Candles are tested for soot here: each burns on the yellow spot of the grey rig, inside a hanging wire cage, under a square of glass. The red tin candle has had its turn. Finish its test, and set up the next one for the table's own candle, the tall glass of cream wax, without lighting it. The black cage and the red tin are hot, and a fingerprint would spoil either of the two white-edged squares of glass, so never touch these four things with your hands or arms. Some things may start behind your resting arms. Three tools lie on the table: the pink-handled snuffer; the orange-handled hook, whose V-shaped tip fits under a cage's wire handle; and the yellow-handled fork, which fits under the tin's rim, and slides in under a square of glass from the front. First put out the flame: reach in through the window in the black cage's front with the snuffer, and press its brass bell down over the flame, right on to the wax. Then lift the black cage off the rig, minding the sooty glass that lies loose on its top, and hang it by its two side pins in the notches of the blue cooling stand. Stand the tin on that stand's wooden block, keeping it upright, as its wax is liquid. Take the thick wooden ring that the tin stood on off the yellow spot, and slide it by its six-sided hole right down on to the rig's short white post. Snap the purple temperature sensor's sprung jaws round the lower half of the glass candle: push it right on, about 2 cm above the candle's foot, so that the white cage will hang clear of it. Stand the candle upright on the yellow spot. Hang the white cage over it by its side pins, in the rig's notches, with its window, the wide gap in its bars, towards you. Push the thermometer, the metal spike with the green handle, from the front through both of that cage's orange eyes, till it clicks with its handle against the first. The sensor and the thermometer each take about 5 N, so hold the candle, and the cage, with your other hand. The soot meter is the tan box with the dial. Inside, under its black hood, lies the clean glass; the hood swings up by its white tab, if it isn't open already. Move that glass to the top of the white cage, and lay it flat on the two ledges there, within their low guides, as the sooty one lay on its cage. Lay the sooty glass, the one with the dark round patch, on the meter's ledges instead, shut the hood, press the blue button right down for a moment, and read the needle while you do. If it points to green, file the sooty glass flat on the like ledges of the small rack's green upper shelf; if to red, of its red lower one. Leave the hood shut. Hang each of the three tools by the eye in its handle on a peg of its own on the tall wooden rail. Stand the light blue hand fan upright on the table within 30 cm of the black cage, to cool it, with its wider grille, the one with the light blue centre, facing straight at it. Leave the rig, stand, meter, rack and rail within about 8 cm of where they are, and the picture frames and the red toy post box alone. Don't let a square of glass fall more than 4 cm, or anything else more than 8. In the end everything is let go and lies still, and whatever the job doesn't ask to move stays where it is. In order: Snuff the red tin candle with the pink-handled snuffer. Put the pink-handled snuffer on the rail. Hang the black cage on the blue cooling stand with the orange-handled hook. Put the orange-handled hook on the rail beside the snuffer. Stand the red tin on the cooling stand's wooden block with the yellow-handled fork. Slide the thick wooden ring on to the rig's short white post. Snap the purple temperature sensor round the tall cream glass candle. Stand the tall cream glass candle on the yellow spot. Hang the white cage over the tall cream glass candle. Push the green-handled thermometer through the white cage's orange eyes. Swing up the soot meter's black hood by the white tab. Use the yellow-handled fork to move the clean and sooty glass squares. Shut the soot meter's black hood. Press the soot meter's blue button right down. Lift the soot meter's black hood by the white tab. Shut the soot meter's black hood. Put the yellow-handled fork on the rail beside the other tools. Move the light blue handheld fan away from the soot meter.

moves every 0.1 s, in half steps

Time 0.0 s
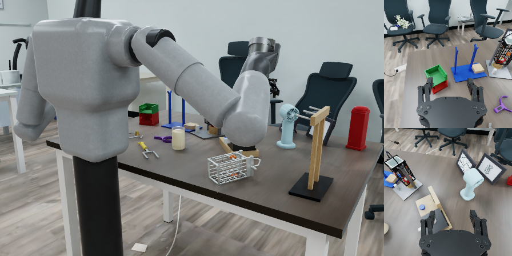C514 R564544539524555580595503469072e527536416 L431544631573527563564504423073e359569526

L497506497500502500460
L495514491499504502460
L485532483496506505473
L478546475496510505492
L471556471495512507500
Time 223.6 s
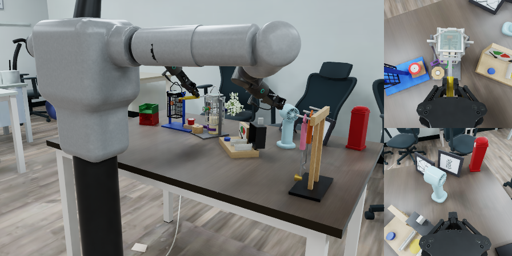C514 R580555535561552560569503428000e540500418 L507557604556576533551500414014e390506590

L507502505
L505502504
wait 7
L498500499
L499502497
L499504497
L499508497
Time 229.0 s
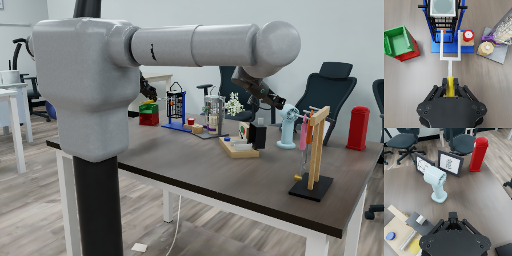C514 R580555535561552560569503428000e540500418 L459563615541576551578500438014e352507583

L490494509
L492492508e494486498
L490492509500498500490e494484498
L489494511
L494496508
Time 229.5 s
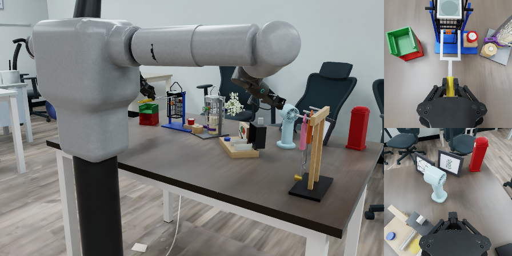C514 R580555535561552560569503428000e540500418 L457562616540575552579500439014e350505583

L497498503
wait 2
L499498502
L500498504
L504498510502500501490
L509498515
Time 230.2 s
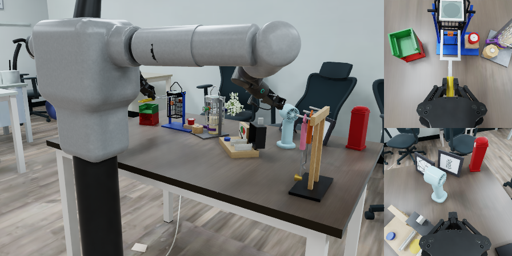C514 R580555535561552560569503428000e540500418 L457562618539575553580501440014e351505583

L517498520
L520498526
L524498530
L525498532
L524496532
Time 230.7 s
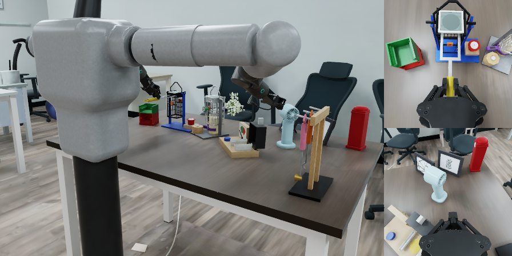C514 R580555535561552560569503428000e540500418 L462562625539575553579501439014e356506585

L521496528
L517496522
L511496511
L509496510
L512496512
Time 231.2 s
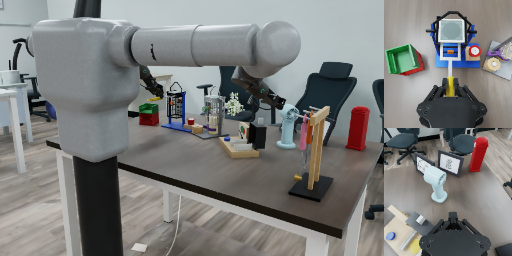C514 R580555535561552560569503428000e540500418 L465562629539575553580501439014e359506587

L512496514
L511494511
L508494508
L508496508
L510496508
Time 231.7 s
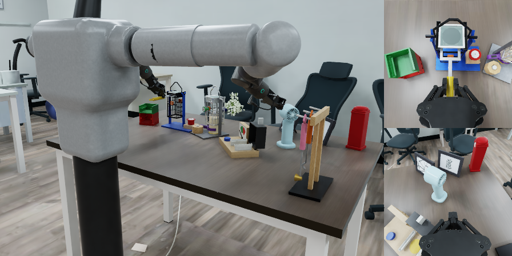C514 R580555535561552560569503428000e540500418 L467562632539575553580501439014e361506587

L507496505
L504496502
L502496501
L502496501
L502496501
L502496501
hold
